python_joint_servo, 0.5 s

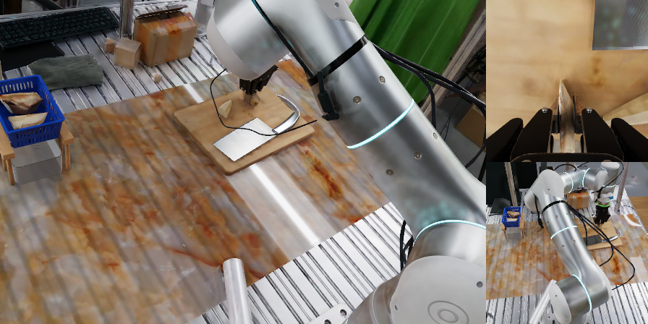R joints 23 -64 -64 72 56 14 130, 700 -274 41, 0 0 -100, -20 98 0, 14. Camera -22 478 804, 47 -54 -70, -55 -80 24
arm.servo_j([0.403, -1.109, -1.122, 1.261, 0.980, 0.237, 2.273])
arm.gripper.move(0.014)

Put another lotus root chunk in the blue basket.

arm.servo_j([0.484, -1.012, -1.167, 1.279, 0.912, 0.175, 2.242])
arm.gripper.move(0.000)
